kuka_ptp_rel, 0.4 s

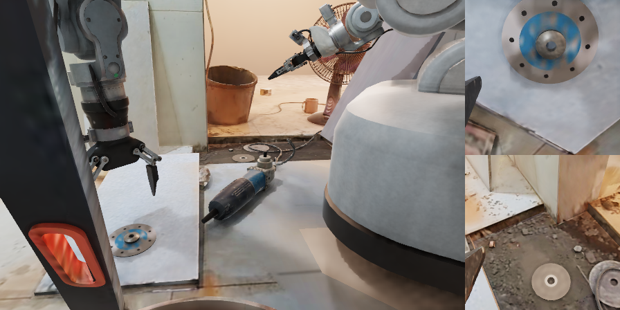R joints -114 72 28 124 11 -14 4, 315 -221 291, 83 10 -55, 13 -99 3, 101. L joints -13 -36 105 -82 -108 33 -9, 336 371 117, -6 -3 -100, -29 -96 4, 101. Camera -50 672 379, 47 -81 -34, -87 -50 0

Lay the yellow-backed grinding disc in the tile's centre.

L: PTP_REL {A1 -3.71, A2 0.84, A3 2.81, A4 -2.89, A5 -1.20, A6 0.02, A7 -0.93}
L: GRIP(101.4)
